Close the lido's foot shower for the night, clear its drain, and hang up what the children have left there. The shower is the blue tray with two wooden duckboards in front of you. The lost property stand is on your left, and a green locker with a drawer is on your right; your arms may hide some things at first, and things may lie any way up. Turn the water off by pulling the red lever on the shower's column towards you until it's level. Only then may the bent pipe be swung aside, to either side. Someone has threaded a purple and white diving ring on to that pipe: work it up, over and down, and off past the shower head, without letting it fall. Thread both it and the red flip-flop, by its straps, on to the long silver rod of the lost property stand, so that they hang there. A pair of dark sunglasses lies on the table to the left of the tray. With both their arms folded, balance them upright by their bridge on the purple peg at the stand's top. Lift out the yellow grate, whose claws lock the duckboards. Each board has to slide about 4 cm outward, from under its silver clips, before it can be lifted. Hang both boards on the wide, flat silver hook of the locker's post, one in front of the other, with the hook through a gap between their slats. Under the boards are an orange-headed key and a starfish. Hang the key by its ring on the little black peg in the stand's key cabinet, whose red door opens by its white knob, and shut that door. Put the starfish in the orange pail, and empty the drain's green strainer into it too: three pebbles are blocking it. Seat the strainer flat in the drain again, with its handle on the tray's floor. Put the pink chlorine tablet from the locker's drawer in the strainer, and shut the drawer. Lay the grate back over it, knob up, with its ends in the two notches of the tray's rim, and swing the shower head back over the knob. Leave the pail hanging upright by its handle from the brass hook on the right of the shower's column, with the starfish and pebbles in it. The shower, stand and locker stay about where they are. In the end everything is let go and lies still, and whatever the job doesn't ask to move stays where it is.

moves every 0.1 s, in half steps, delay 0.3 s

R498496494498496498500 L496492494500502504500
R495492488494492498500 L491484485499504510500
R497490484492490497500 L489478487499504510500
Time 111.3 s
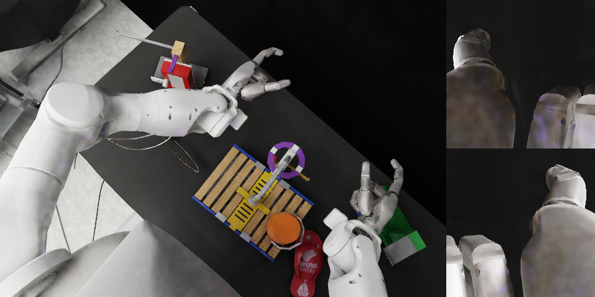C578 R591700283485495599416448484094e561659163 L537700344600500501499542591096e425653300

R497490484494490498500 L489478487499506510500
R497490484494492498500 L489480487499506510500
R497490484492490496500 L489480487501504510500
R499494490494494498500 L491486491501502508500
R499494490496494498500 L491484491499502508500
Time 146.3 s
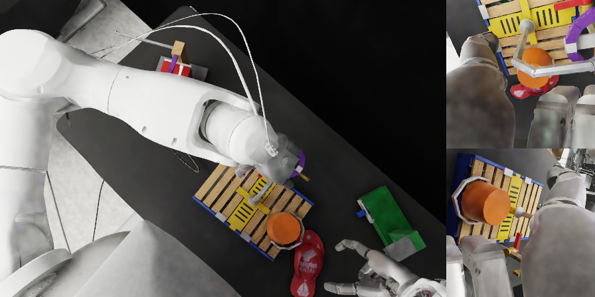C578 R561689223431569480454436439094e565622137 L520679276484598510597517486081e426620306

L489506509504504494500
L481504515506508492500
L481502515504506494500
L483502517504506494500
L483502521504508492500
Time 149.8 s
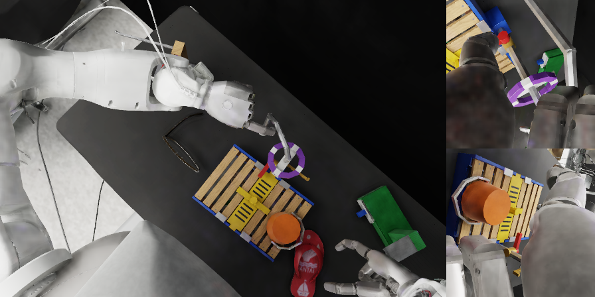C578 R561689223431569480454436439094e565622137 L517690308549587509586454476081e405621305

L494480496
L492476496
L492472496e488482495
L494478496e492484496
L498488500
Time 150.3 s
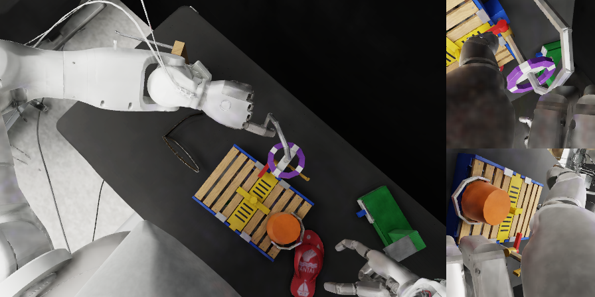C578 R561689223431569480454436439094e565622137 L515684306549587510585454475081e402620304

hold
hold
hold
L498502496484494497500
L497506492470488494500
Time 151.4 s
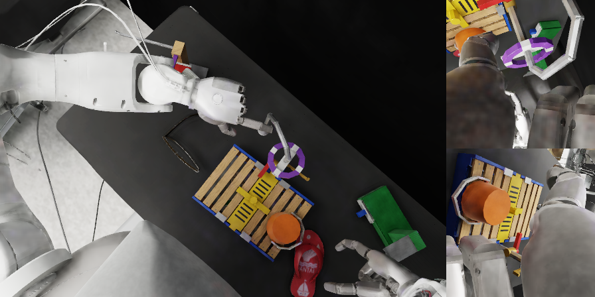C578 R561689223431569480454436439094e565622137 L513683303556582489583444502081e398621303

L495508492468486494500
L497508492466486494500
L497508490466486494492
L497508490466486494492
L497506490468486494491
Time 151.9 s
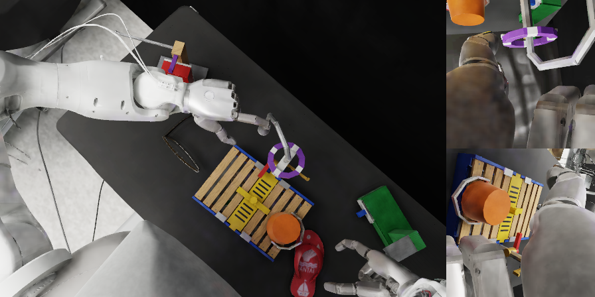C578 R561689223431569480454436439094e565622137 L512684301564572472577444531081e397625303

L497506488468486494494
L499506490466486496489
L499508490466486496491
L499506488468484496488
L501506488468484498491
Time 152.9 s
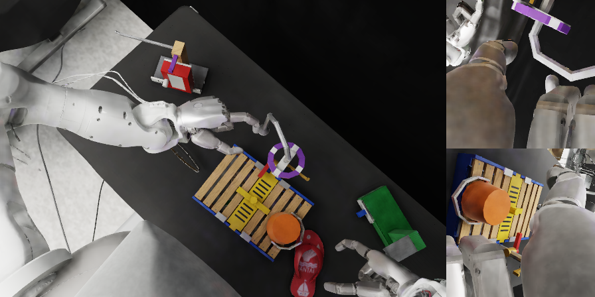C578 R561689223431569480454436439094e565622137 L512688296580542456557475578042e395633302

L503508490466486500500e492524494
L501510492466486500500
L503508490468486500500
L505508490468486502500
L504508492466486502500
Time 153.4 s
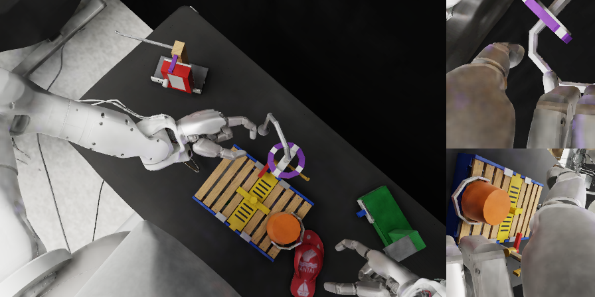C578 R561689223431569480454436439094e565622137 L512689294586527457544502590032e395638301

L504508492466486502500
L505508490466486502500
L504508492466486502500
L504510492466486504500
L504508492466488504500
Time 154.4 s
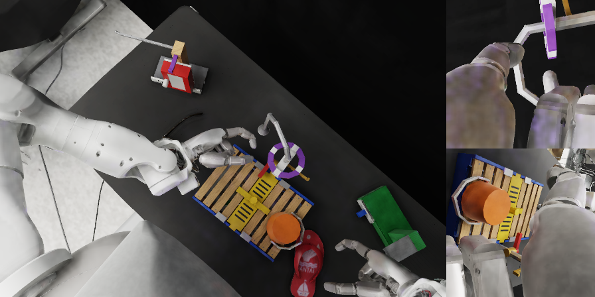C578 R561689223431569480454436439094e565622137 L515693291595507471520560577032e396645299

L502504496480496503500
L502502496482496503500
L504504496470492504500
L502504496480494503500
L502504496480496503500
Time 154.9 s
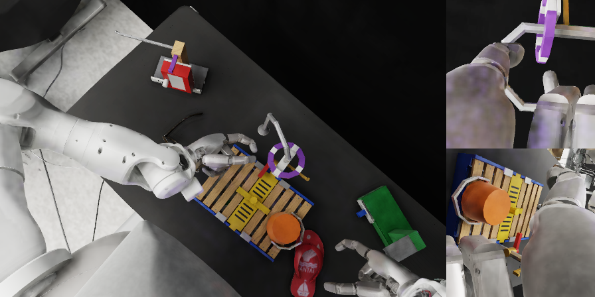C578 R561689223431569480454436439094e565622137 L516694289597503476512579559032e395647298

L504506496468492504500
L504506496466492504500
L504506496466492504500
L504504496464492504500
L504504494464492504500
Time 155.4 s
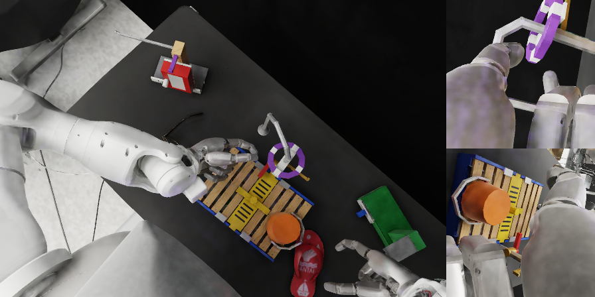C578 R561689223431569480454436439094e565622137 L517696288598500483506593536032e395648297

L504506496466492504500
L504506496466492504500
L502504496480496503500
hold
hold
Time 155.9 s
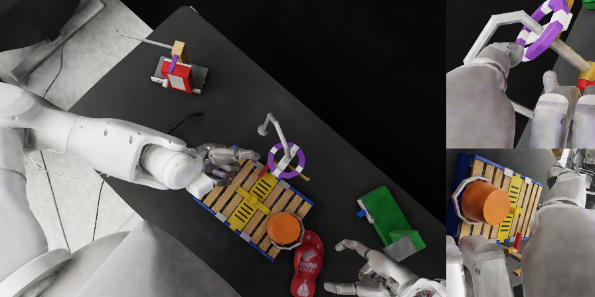C578 R561689223431569480454436439094e565622137 L518697288600499491501600503032e395650297

hold
L508502499500498500500
L514504497
L514504497500496500500
L514504499
L512504497500496500500
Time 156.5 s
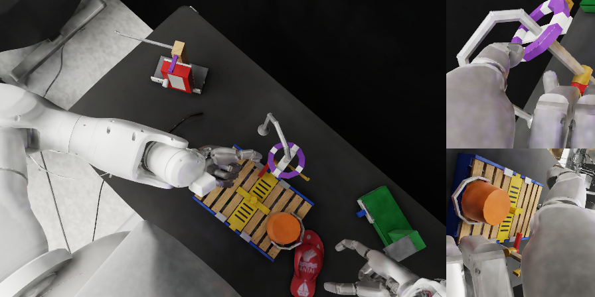C578 R561689223431569480454436439094e565622137 L520698287600499492501600501032e397651297

L510502499
L506502498
L506500498
L508500499500498500500
L508502501
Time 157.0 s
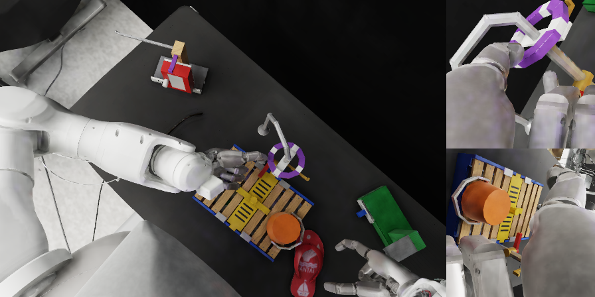C578 R561689223431569480454436439094e565622137 L522698287600499495501600501032e400654297

L508502501500498500500e514494507
L508500499e514494507
L510498501
L508502499502498500500
L504500498
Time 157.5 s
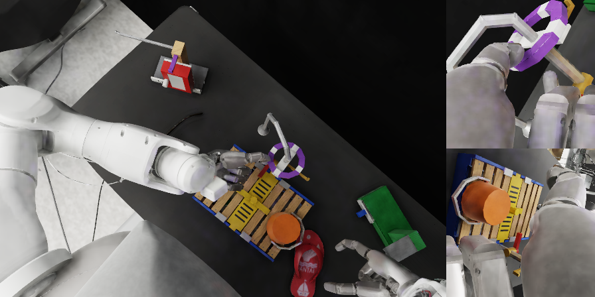C578 R561689223431569480454436439094e565622137 L524699286600499497501600501032e402654297

L504500500
L508500501
L508500501
L508500501e512490507
L508500501e513488509
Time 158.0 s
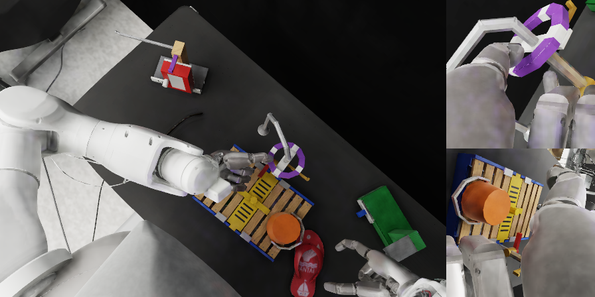C578 R561689223431569480454436439094e565622137 L526699286600499497501600502032e404655297

L504496500500500500469
L500498500500500500469
L500500500500500500495
L500500500500500500495
L500500500500500500495
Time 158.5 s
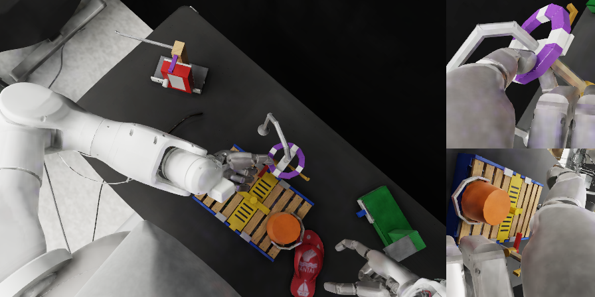C578 R561689223431569480454436439094e565622137 L528699286600499497501600501009e406654298

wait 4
L500488500488498495495
L498476502477496490495
L498480502479496491495
L496482508482496493495
L495480514480496493495
L495478516480496493495
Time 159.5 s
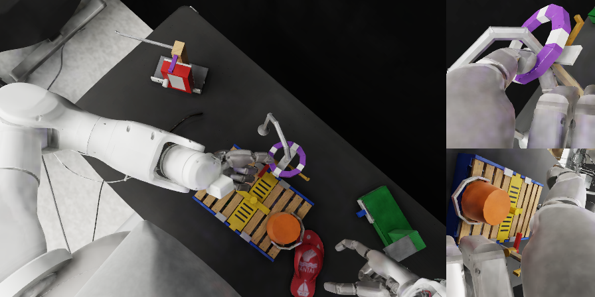C578 R561689223431569480454436439094e565622137 L527695286600494500506599489009e404653298

L495486512486498495495
L495490510478494495495
L495488512468490492495
L495492510469488490495
L496494508469486490495
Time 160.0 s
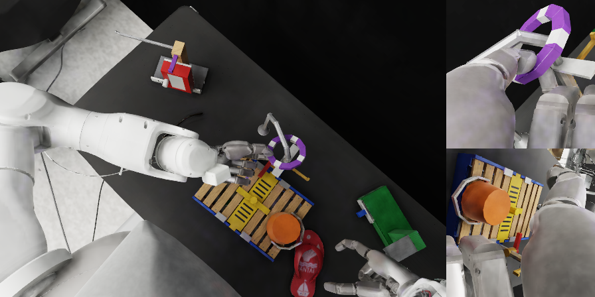C578 R561689223431569480454436439094e565622137 L526690290599488506513595471009e400652298

L496496508466486492495
L496496508466488492495
L496496508467488490495
L496496508467488490495
L496498506466488492495
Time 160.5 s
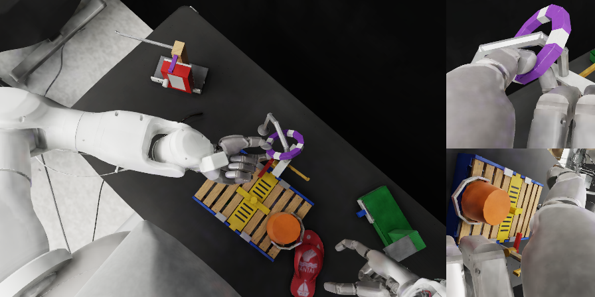C578 R561689223431569480454436439094e565622137 L525688292596484523526580445009e397654296

L496496506466488492495
L496496508466488492495
L495498510466488494495
L495498510466488496495
L495496510466490496495
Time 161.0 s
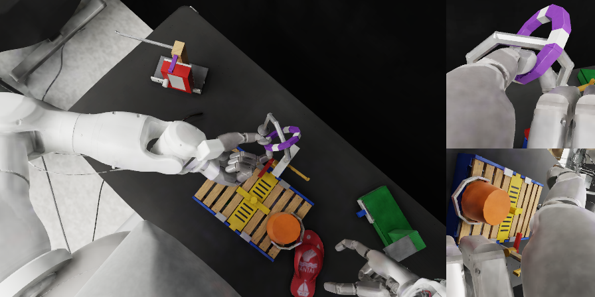C578 R561689223431569480454436439094e565622137 L524687294591486539540556427009e395655294

L497496510466492496495
L497498512464492496495
L495498514464492498495
L495498514464492498495
L495496512464494498495
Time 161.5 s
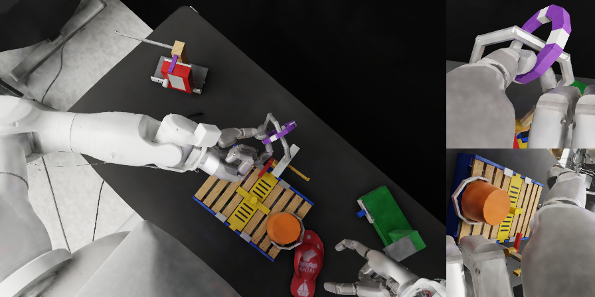C578 R561689223431569480454436439094e565622137 L523686296586497550549527417009e393656293

L495498512464494498495
L495498514466492498495
L495498514466492498495
L495498514464494498495
L495500514464494496495
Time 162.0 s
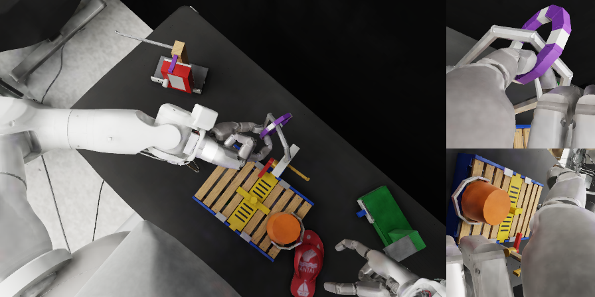C578 R561689223431569480454436439094e565622137 L522685300583514554555497417009e392656293

L495510514466490492495
L495518514469490490495
L497522514475490488495
L497524512479490489495
L497524510479492489495e500538474
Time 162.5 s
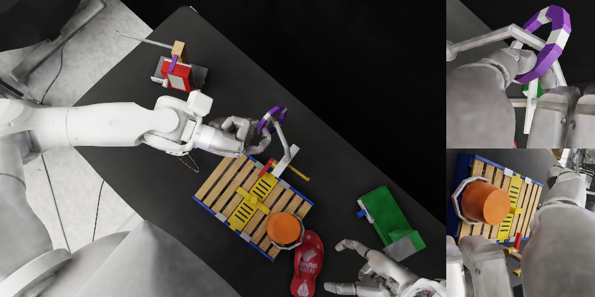C578 R561689223431569480454436439094e565622137 L521687304580527554560468427009e391657291

L498514506488496493495e500534476
L498520500488494493495
L500522506485490491495
L500528506481490491495
L500516504488494493495e504532472
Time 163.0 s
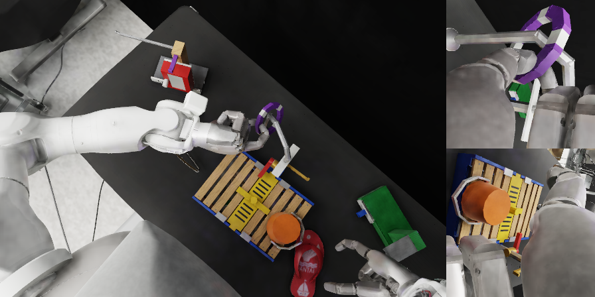C578 R561689223431569480454436439094e565622137 L520692307578528555562452438009e391664286

L500516500488496493495e504538466
L502526498482492493495
L502528496480490493495
L502520498486494493495
L502520500488494495495e509536460
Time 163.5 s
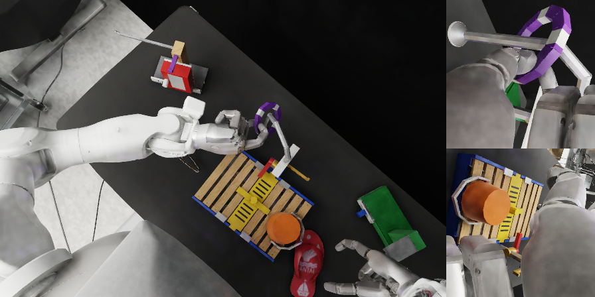C578 R561689223431569480454436439094e565622137 L520698308576531557562439450009e393671280

L502524500486492495495e511542451
L500532494484492495495
L502522496486494495495
L500522500492498499495
L498526500498502504495e512524467
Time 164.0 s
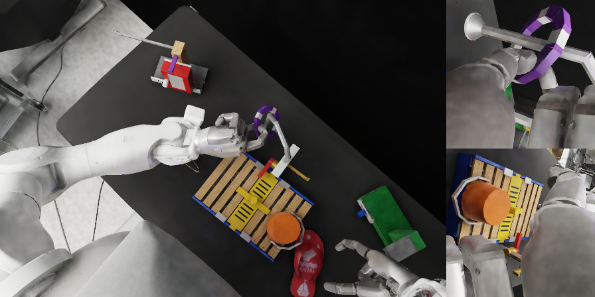C578 R561689223431569480454436439094e565622137 L521705308574535558562430463009e395679272

L500526500e513528461
L500528496496502504495
L500516500
L500516502500500506495e510514477
L498524500499502508495e512518471
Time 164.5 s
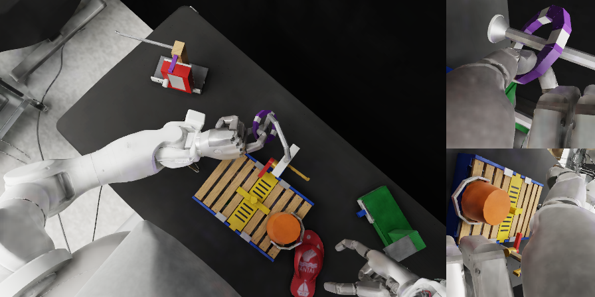C578 R561689223431569480454436439094e565622137 L521712308573539556563430466009e398683267

L498530496497504508495
L498528500497502508495
L500518502500502506495
L498518502499502508495e513514479
L496522502499502510495e516516473
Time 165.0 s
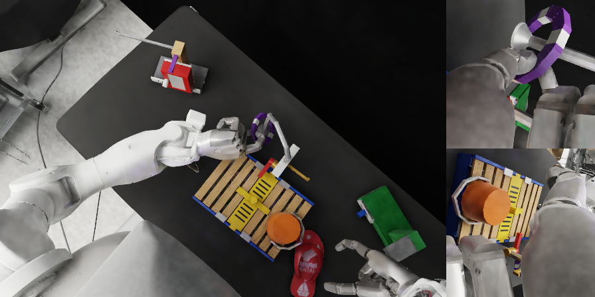C578 R561689223431569480454436439094e565622137 L520718308571545554567434466008e400686263

L498528500499502510495
L498522502499502508495
L491506509509504513495
L483496517519506517495e494500496
L487494515515504511495e501506486
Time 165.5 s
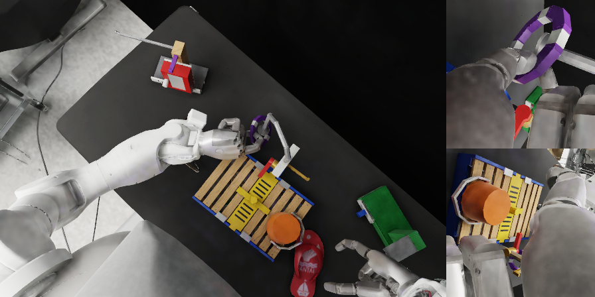C578 R561689223431569480454436439094e565622137 L520724309568551553572440465008e402687261

L490494507511502509495
L485488513517502513495
L483486517519504513495
L489490511511502509495
L489490511511502509495e496500496
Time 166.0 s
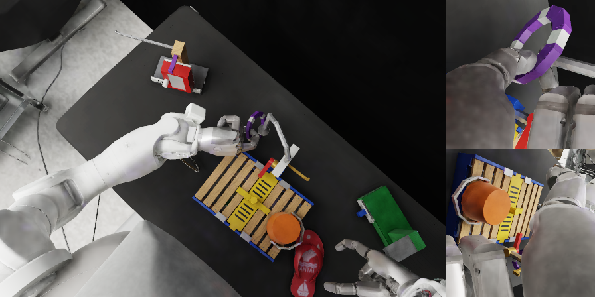C578 R561689223431569480454436439094e565622137 L516722312564550559577456454008e401687261

L485486515517504511495e494498498
L483486515519504513495
L487490511513502509495
L487490511513502509495
L485486515517502511495
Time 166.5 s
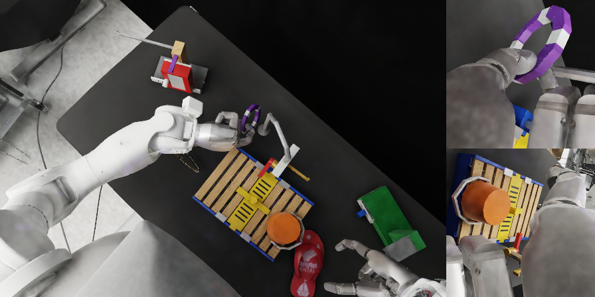C578 R561689223431569480454436439094e565622137 L512718316561548564579472446008e398685263

L483484519519502513495
L489490513513502509495
L489490511513502509495
L485486515517504511495
L483484517519504513495
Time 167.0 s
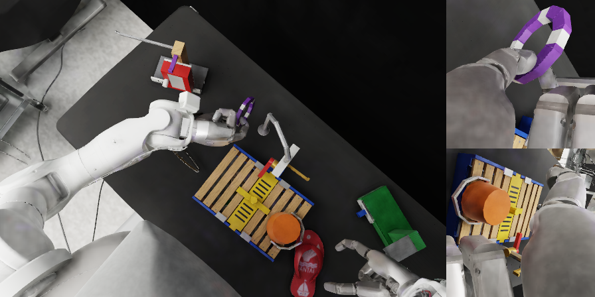C578 R561689223431569480454436439094e565622137 L509715319557544569580487442008e395683266

L489490511513502509495
L489490511511502509495
L487486515515504511495e484476527
L485484517519504513495e482470531
L487486515515502509495
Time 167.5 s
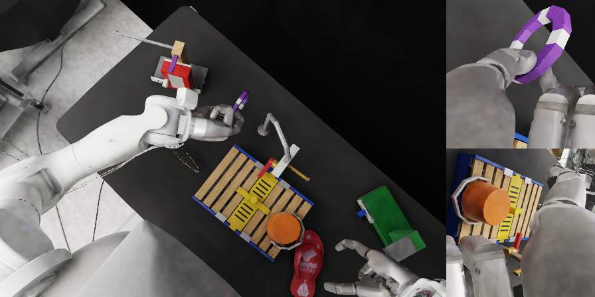C578 R561689223431569480454436439094e565622137 L505712323555539573579504439008e392680269

L489488513513502509495
L487486517515502511495
L485482519517504511495
L489486513515504509495e487472523
L489488513513502509495e488470525
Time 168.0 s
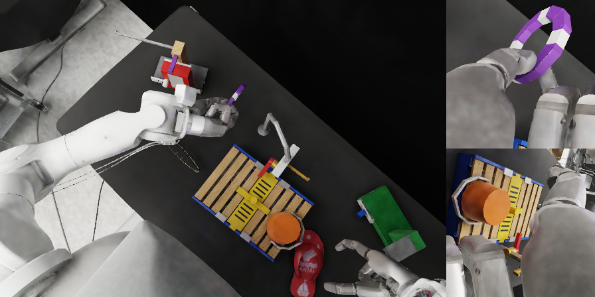C578 R561689223431569480454436439094e565622137 L502708327554533578576521438008e389674274

L487482519515502511495
L487482521517504511495
L489484517515504511495
L493492510508502506495
Le497490508
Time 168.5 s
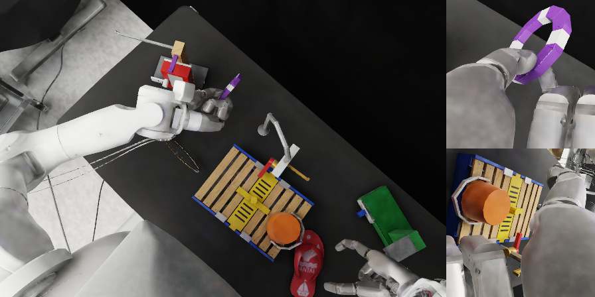C578 R561689223431569480454436439094e565622137 L498704332553527580571537440008e387669279

Le498492506
hold
hold
hold
L496492508506500504495
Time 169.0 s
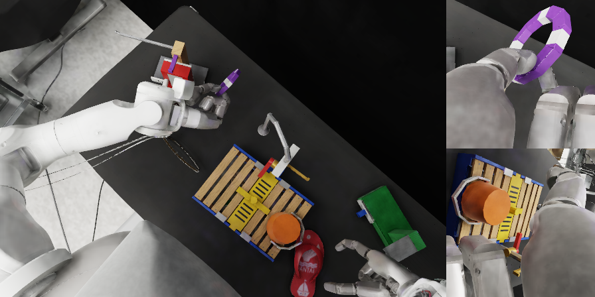C578 R561689223431569480454436439094e565622137 L498703333553525581569542441008e386667281

L491486515513502509495
L489482519515504509495
L489482519515504509495
L493488514510502507495e495476518
L493490514508502506495e495474520
L491482521513502509495
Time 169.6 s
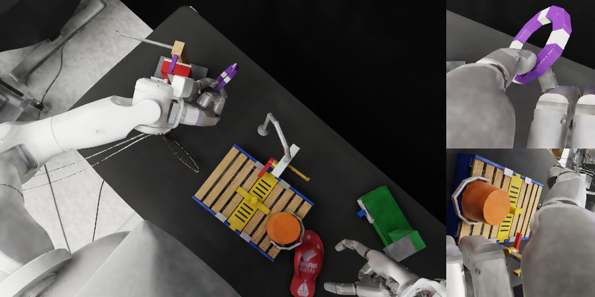C578 R561689223431569480454436439094e565622137 L496700337554520582565552445008e385664282

L491482519513502509495
L491482519513502509495
L491484519513502509495
L493484520512502507495e497476516
L495482522510502507495e499474516
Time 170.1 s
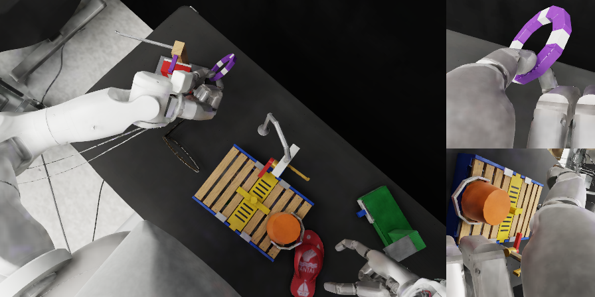C578 R561689223431569480454436439094e565622137 L493696341554516583560562449008e384659286

L494478524510502507495
L493482522510502507495
L493484522512502507495
L495482522511504509495
L497488514506502504495
